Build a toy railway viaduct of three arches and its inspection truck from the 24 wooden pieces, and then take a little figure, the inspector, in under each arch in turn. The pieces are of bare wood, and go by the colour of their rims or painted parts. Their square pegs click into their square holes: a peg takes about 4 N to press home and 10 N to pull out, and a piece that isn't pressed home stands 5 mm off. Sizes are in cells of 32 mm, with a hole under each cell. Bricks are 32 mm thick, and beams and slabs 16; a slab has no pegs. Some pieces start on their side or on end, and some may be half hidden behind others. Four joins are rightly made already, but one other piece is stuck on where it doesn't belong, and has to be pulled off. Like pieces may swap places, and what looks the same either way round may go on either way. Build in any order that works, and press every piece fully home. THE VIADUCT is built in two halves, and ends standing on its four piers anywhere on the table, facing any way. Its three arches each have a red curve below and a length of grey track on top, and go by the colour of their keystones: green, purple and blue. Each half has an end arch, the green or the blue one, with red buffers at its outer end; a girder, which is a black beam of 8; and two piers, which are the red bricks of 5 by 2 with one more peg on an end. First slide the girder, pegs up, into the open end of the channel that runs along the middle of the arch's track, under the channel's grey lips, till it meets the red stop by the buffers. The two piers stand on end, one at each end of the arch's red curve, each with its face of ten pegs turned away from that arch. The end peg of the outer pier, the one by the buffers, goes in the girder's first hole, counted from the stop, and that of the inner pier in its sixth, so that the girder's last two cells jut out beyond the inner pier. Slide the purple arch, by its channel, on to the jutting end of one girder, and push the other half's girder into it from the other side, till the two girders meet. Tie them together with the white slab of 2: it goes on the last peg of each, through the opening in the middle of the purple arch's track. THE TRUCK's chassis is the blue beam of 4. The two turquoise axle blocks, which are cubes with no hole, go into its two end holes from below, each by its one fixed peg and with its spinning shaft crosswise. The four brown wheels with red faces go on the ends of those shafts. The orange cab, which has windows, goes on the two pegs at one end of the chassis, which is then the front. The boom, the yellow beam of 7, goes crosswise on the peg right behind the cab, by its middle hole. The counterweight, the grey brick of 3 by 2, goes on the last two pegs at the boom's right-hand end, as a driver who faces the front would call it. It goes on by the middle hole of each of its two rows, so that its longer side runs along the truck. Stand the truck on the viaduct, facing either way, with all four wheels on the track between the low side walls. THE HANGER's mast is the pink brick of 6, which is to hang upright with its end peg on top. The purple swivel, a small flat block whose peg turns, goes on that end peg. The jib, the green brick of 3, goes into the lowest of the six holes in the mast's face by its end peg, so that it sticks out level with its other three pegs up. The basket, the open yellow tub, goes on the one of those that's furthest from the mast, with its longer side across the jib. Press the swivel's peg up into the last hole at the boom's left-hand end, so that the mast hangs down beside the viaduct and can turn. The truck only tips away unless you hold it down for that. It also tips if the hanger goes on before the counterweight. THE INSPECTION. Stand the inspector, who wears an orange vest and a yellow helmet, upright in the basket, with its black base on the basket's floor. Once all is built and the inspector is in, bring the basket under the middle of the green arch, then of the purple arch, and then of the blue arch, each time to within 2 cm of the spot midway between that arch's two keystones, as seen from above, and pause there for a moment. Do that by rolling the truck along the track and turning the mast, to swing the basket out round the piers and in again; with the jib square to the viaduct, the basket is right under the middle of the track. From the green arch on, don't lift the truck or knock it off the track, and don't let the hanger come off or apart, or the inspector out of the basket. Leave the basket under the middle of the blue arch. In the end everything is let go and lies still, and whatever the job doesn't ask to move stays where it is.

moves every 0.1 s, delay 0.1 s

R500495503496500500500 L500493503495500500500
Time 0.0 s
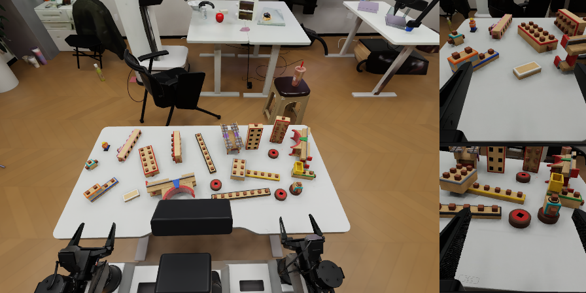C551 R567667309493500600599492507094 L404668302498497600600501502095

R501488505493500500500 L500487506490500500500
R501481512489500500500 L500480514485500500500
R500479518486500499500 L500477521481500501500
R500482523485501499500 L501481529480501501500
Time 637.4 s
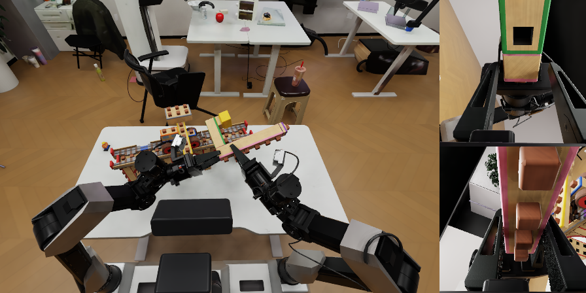C551 R511612339443481580515593533031 L502615334593476529487407466043

L464509513500495508500
L464509517501494509500
R501503495501500498490 L465509517501495510500
R503506490502500496490 L465509518501494510500
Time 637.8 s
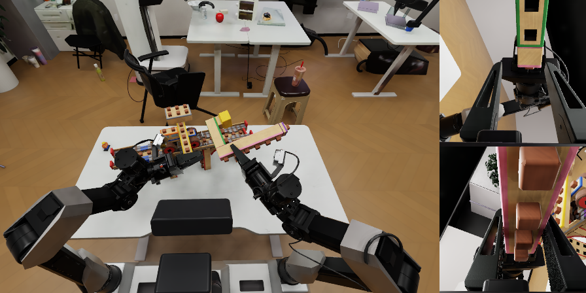C551 R511612339443481580515593533031 L488619338593486533499406465039

R503509487502499495490 L465508519501494509500
R501508491501499497490 L476503513500496506500
R502511490501499495490 L476504513500495506500
R503515487502499492490 L471506514502496509500
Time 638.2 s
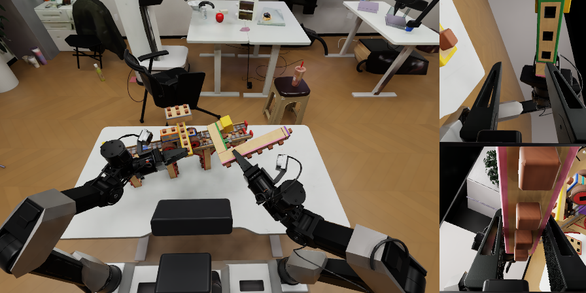C551 R513614335441481579520591537031 L476623343592499539513407465039

R504517484502499491490 L464506518501494510500
R502512489501500494490 L475502513500495506500
R500512491501499494490 L476502512501496506500
R499515491502499492490 L471506513502496508500
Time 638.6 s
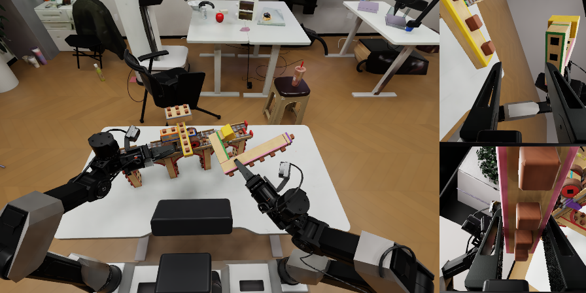C551 R514618331440483578527588539031 L466626348590508543525410465039

R499518490502499491490 L464506518501493509500
R499512493502499494490 L476503512500495506500
R497511495502499494490 L476502512500495506500
R495512496502499493490 L471505513501495509500
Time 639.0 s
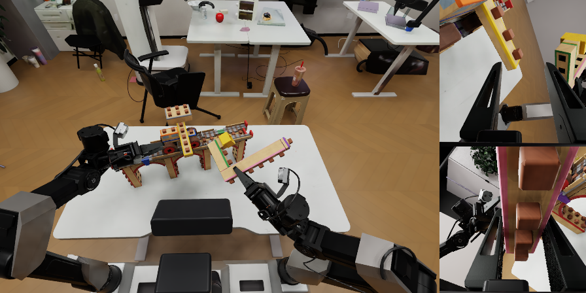C551 R514623328438486577535583543031 L456628353586517549537414466039

R494515495502499491490 L464506517501494510500
R495512497501499494490 L476504512500496506500
R494512498501499494490 L476505513500495506500
R492513499502499492490 L471507514501495509500
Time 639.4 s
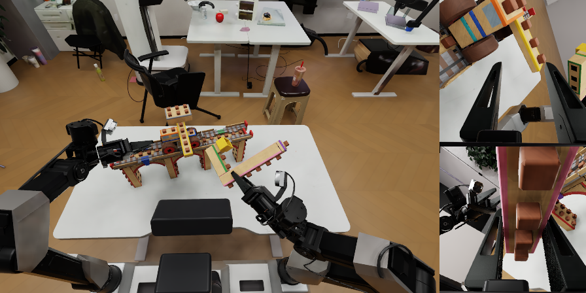C551 R513626327436488576541579546031 L445630357580526554549419467039

R491515499501499490490 L464508518501493510500
R493511499500500493490 L475506513500495507500
R493511499501500494490 L476506512500495507500
R491512499502499492490 L471508515501494509500
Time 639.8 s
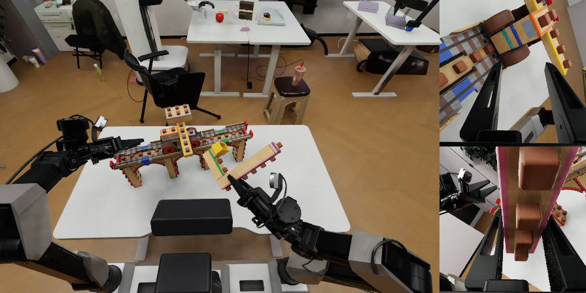C551 R511630326435492576548573549031 L433634362572536559561427469039

R490515499502499490490 L465510518500493510500
R493512499501499493490 L476507512500495507500
R492512499501499494490 L476507512500495507500
R491514499502499492490 L470509514501495509500
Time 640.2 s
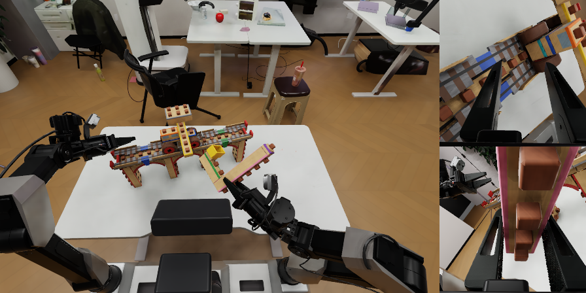C551 R508633326434495575554567551031 L424637366564543564571435473039

R490517499501499490490 L464510517501493510500
R493513499500499493490 L475509511499495507500
R493512499501499493490 L477508511500496507500
R491514499502499492490 L471509514501495509500
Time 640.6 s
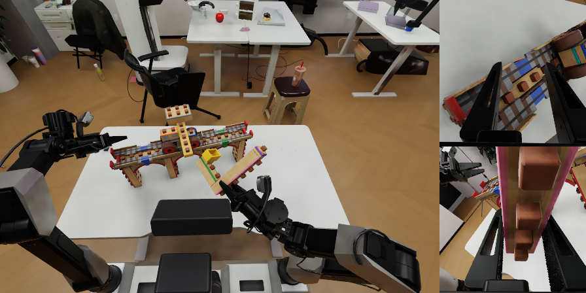C551 R505637326433500574559560554031 L413640371554549568580444477039

R489517499502499491490 L465511516501494511500
R492514499501499493490 L476509511499495507500
R493513499501499493490 L477509511500496506500
R492514499502499492490 L471512514500496509500
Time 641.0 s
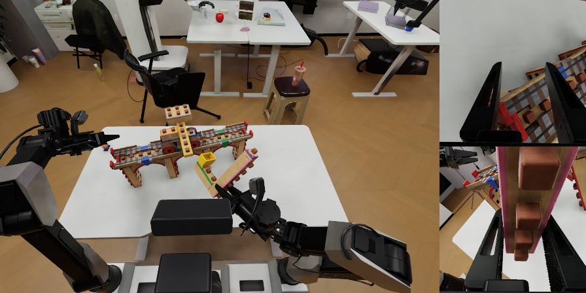C551 R502641326432503574564553556031 L402644376544555571587455481039

R489517498502499491490 L465514516500494510500
R492514498501499493490 L477511511500495506500
R492514498501499493490 L479512511500496506500
R491514499501499492490 L474515514500496508500
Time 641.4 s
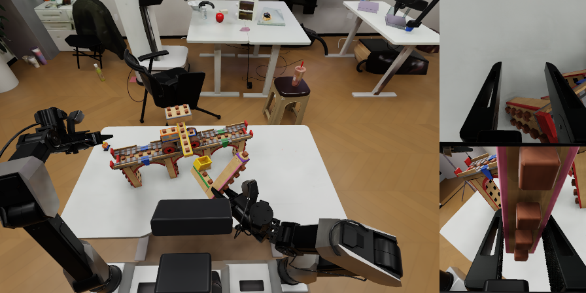C551 R499645325432507573568544559031 L392649380532560573593466487039

R489517499501499490490 L469519517499496509500
R492512500501500493490 L478515512499497506500
R490510500502499494490 L480515511500497505500
R486511501502499492490 L476518512500497507500
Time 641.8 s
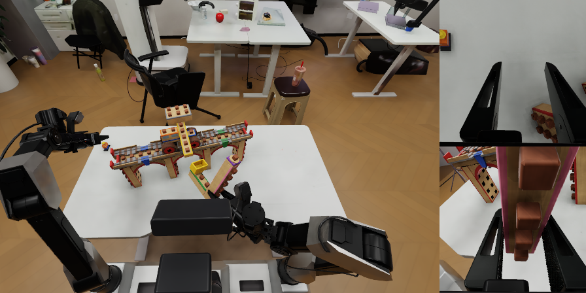C551 R496650325433511573572535560031 L382655385523563574597476491039

R484514502502499491490 L472523514499496508500
R488511501501499493490 L481520510498497504500
R486510503501500494490 L483519510499498504500
R482509506502500493490 L478521511500498507500
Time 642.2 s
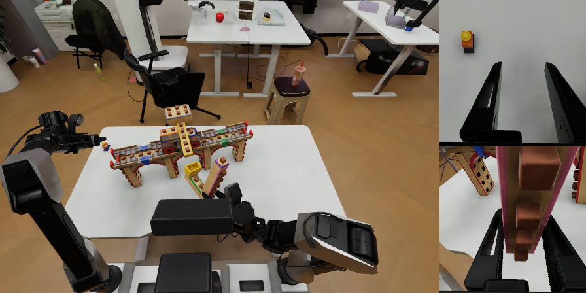C551 R492653326434515573574528561031 L375663389516567573598482495039

R477513507502499491490 L474525513499497507500
R485511505501499493490 L482521508498497504500
R485509505501500494490 L484521508499498504500
R483508506502500494490 L483520508499498505500
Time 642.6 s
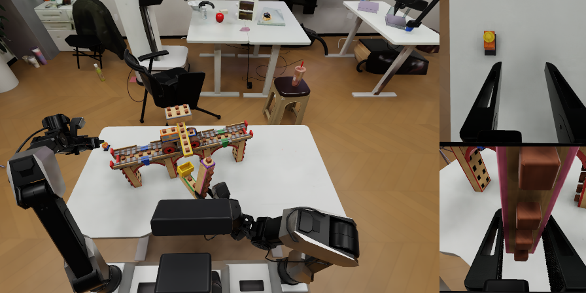C551 R485657328435519573576520562031 L368671393508569572600490498039

R482509506502500494490 L482521507499498505500
R485510505501500495490 L485521506498498504500
R489506504500500497490 L489514505499498503500
R491506503500499497490 L492511505
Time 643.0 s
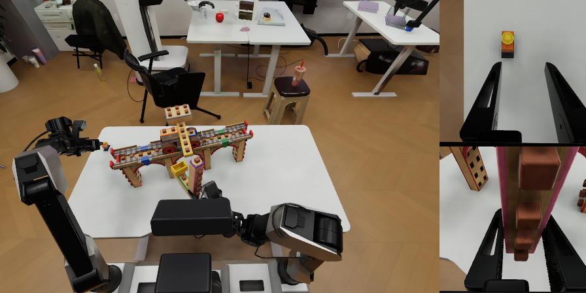C551 R479659330436521574577514563031 L362678395503570571600496500039

R492505503501500496490 L493509505
R492506503501500496490 L493508504500500501500
R493505503 L494507504500499502500
R494505502 L495506504
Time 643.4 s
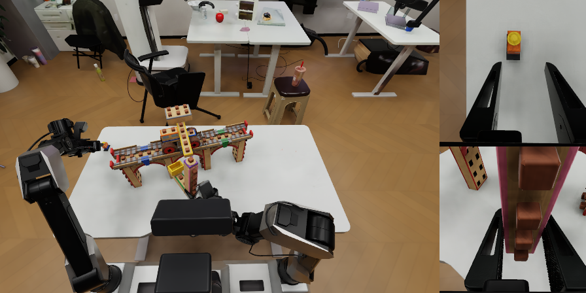C551 R476660332437522574577510563031 L360682397501571571600498500039

R494505502500500497490 L496506504
R494505502500500497490 L496507504
R495504502 L496505503499500501500
R498503501 L497502502
